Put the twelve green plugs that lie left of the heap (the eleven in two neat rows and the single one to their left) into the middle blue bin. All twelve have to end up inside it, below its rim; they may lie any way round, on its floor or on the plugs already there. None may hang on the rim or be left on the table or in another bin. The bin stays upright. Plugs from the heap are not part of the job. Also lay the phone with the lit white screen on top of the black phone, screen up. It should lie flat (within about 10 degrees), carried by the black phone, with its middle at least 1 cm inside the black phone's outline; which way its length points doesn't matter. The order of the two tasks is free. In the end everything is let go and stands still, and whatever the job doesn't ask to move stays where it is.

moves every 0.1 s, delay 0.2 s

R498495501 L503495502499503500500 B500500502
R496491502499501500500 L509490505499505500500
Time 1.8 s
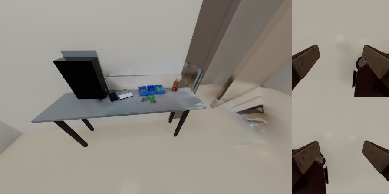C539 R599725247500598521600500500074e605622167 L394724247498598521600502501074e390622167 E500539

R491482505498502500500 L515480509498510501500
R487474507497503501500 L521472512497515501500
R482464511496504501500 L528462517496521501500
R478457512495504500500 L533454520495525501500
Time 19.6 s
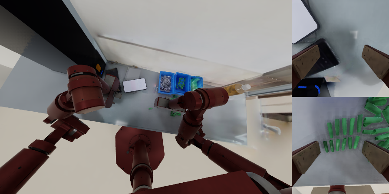C579 R536631262500600500597500478074e556610219 L462625277500600500473500404074e415596247 E492580

R500505500
R500503500e506503503
Re506502504
hold
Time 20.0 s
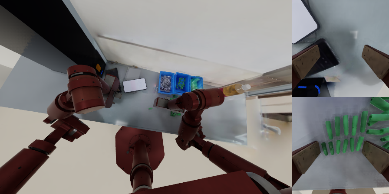C579 R535633262500600500597500477074e557610217 L462625277500600500473500404074e415596247 E492580

hold
hold
R500500500500500500494
R500499500500500500494
R500499500500500500488
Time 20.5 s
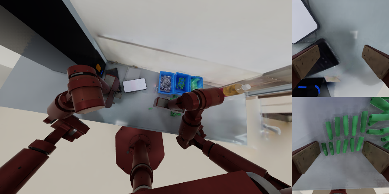C579 R535633262499600500597500476073e558611218 L462625277500600500473500404074e415596247 E492580

R500500500500500500488
R500500500500500500488
R500500500500500500488
R499500500500500500488
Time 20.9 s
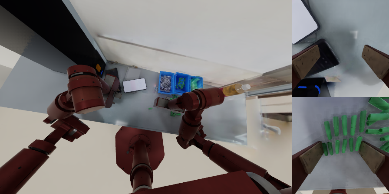C579 R536633262500600500597500476059e558611218 L462625277500600500473500404074e415596247 E492580

R500500500500500500488
R500500500500500500488
R501500500500500500488
R501500500500500500488
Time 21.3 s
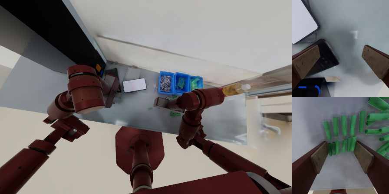C579 R536633262500600500597500476044e558611218 L462625277500600500473500404074e415596247 E492580

R500500500500499500488
R500500500500500500488
R500500500500500500494
R500497500500500500494
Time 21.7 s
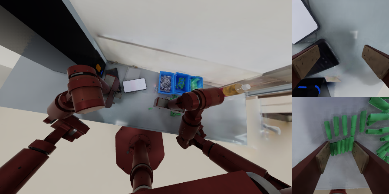C579 R536633262500600500597500477036e558611218 L462625277500600500473500404074e415596247 E492580

R501493500500500500494
R505484506501498500504
R510476512503497500500
R520473522505496500500
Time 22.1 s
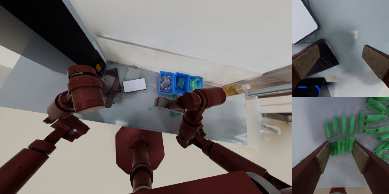C579 R536632262500600500597500477036e558611219 L462625277500600500473500404074e415596247 E492580

R529473531507495501500
R534481538508497501500
R539488542509498500500
R540495542509499501500e519500516
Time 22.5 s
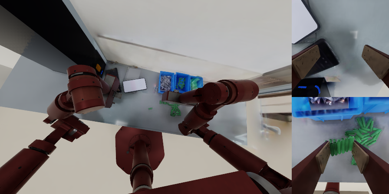C579 R546620273499600508599503484036e562609235 L462625277500600500473500404074e415596247 E492580

R539499543509500501500e516501509
R532505537507501500500
R525510531506501501500
R514517522505500501500
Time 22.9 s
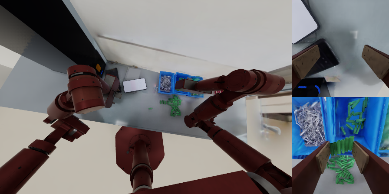C579 R562618291497598521599506486036e571610242 L462625277500600500473500404074e415596247 E492580

R507522515503500500500
R503517509
R501511506501500500500e498503490
R500505503e497501493
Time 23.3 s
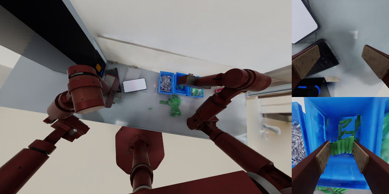C579 R568625300497596527599507486036e575612238 L462625277500600500473500404074e415596247 E492580

hold
hold
hold
R500500500500500500514
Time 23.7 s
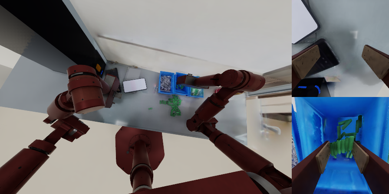C579 R568627302497596528599507486036e575613236 L462625277500600500473500404074e415596247 E492580

R500500500500500500507
hold
hold
hold
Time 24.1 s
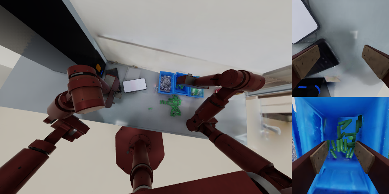C579 R568627302497596528599507486044e575613236 L462625277500600500473500404074e415596247 E492580

hold
hold
R500495497
R499490494
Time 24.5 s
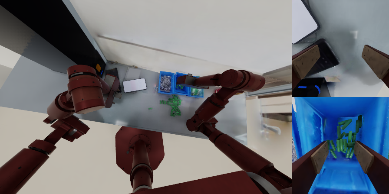C579 R568627302497596528599507486044e575613237 L462625277500600500473500404074e415596247 E492580

R495483488498497499500
R492477482496493498500
R482483474496483496500
R473489467496474494500
